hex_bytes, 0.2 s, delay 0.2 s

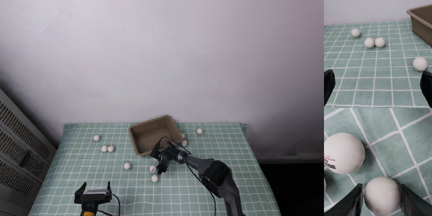R 26 925 396, -10 99 10, 43 -4 90, 39. L -283 795 248, -8 34 94, 99 10 5, 100. Camera 950, 2 73 68, 100 -2 0

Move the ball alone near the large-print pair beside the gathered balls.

8018027FB7E47FB814710800800800800800800000
